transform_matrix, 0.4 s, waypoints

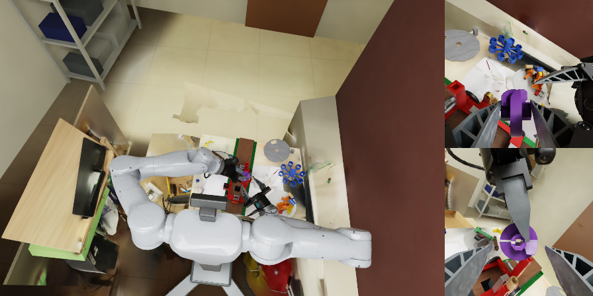R 296 -144 211, 84 54 -12, 51 -69 52, 62. L 327 -123 213, 10 -77 -63, -85 -39 35, 34. Camera -155 -47 1355, 48 3 -88, 10 -99 2
right matrix: -0.194 0.513 0.836 0.296 0.493 -0.686 0.535 -0.144 0.848 0.516 -0.119 0.211; gripper: 0.062
left matrix: 0.514 -0.852 0.096 0.327 -0.502 -0.390 -0.772 -0.123 0.695 0.348 -0.629 0.213; gripper: 0.034

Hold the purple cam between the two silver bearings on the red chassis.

right matrix: -0.192 0.513 0.836 0.291 0.491 -0.688 0.535 -0.148 0.850 0.513 -0.120 0.213
left matrix: 0.513 -0.853 0.097 0.326 -0.502 -0.390 -0.772 -0.123 0.696 0.347 -0.628 0.213; gripper: 0.000
